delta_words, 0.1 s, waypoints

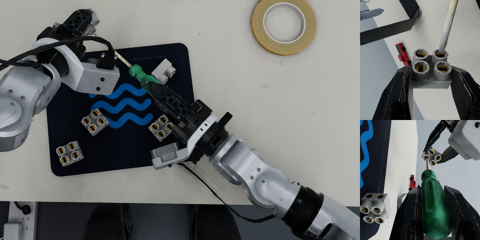R -15 631 136, -75 5 66, -4 -100 3, 23. L -125 624 234, 28 61 74, -40 77 -49, 36. Camera 728, 4 99 14, 100 -4 0

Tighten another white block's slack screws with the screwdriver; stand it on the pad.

R left 7 down 3 away 6 tipnear 4 tipleft 3 close 23 L down 1 tipaway 0 close 36
